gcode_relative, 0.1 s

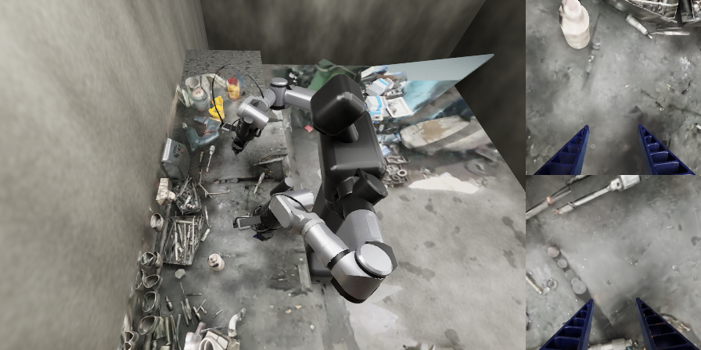R 430 -164 160, 35 -18 -92, -44 -90 1, 44. L 337 248 190, 47 -5 -88, 25 -95 19, 52. Camera 292 610 1080, 1 -57 -82, -100 -3 0

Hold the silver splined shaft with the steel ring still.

T1 G91 G1 X-7.5 Y3.3 Z-6.5 A1.6 B1.9 C-6.5 S43.8
T2 G91 G1 X-0.2 Y-16.8 Z-2.9 A-1.9 B2.6 C2.9 S51.6
